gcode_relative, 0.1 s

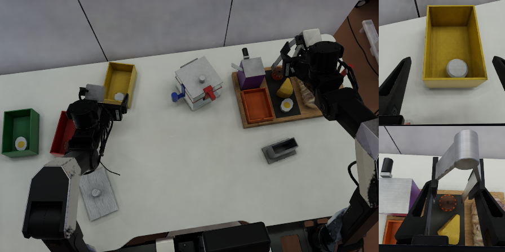R 498 -286 175, 85 2 -52, 4 -100 2, 47. L 488 240 82, 86 -24 -45, -27 -96 0, 97. Camera 71 65 922, 32 -5 -95, -15 -99 0

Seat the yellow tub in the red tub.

T1 G91 G1 X0.0 Y0.0 Z0.0 A0.0 B0.0 C0.0 S43.2
T2 G91 G1 X3.6 Y-2.0 Z-6.6 A0.0 B0.0 C0.0 S97.0
